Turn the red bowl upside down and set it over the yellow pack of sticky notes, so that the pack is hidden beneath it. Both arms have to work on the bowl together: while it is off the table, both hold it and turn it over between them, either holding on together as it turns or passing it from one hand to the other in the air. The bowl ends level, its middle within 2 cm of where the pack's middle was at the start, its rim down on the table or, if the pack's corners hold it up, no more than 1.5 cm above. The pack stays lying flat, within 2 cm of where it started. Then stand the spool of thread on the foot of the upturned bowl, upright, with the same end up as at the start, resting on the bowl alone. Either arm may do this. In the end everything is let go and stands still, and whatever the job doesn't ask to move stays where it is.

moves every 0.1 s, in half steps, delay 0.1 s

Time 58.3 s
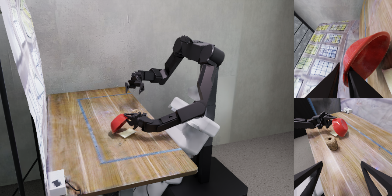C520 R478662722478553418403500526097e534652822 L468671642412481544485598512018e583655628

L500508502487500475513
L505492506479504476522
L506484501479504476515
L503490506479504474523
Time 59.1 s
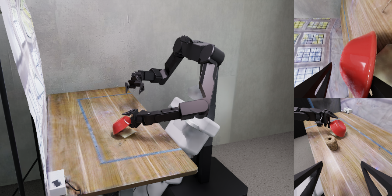C520 R478662722478553418403500526097e534652822 L467676643411519543519598496057e585648619

L504492498
L504492498
L504492498
L504496496
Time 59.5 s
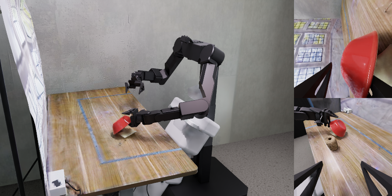C520 R478662722478553418403500526097e534652822 L467675643411518543518598495057e585647619

L504498498
hold
hold
hold
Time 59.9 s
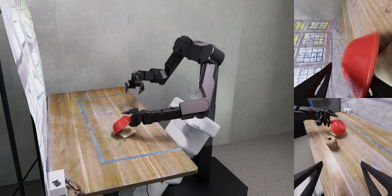C520 R478662722478553418403500526097e534652822 L467675643411518543518598495057e585647618

hold
L500510500493500487514
L498518500485500473514
L496506500481502472521
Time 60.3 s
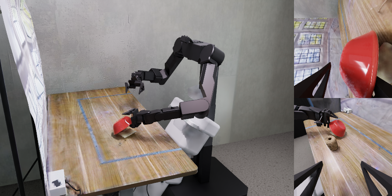C520 R478662722478553418403500526097e534652822 L469680643414532541530595490069e584645617

L490492501481502476514
L500494498483502476517
L513506495483502474511
L527506485488502485508
